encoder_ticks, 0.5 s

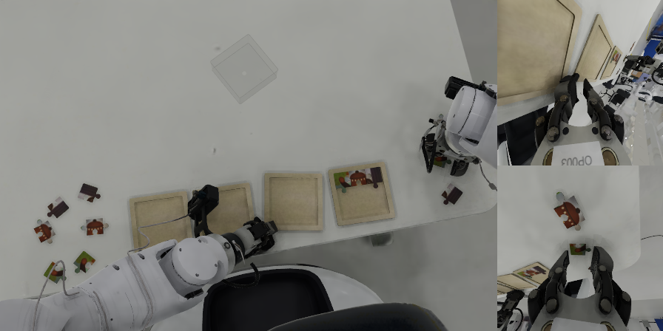R joints -20 -52 -40 -54 58 25 30, 420 -366 17, 1 1 -100, -49 -87 -2, 42. L joints 45 -66 18 -73 -54 3 3, 344 -18 21, 29 -64 -71, 30 -64 71, 7. Camera 131 59 1392, 24 -4 -97, -18 -98 0
1825,1452,1594,1435,2705,2337,2392,42,2557,1298,2247,1215,1433,2077,2086,7

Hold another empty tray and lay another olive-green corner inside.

1812,1443,1597,1454,2706,2330,2393,42,2561,1285,2251,1242,1437,2064,2077,8
